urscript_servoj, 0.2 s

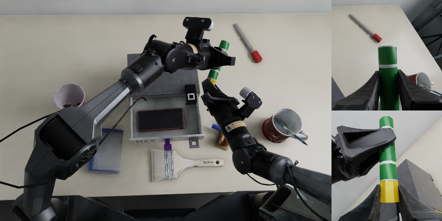R joints 41 78 -18 32 -46 36, 312 -145 217, 94 30 -19, 3 -61 -79, 23. L joints -45 125 -112 -29 36 -8, 384 -172 246, 36 -71 -61, -50 -70 52, 24. Camera -3 -2 848, 36 -3 -93, -3 -100 2
servoj([0.7082, 1.3527, -0.3076, 0.5571, -0.8097, 0.6240]) # right
rq_move(195) # right
servoj([-0.7880, 2.1796, -1.9587, -0.5057, 0.6254, -0.1315]) # left
rq_move(194) # left

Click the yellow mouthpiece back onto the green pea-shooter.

servoj([0.7087, 1.3518, -0.3085, 0.5594, -0.8093, 0.6218]) # right
rq_move(138) # right
servoj([-0.7819, 2.1825, -1.9630, -0.5155, 0.6304, -0.1093]) # left
rq_move(223) # left
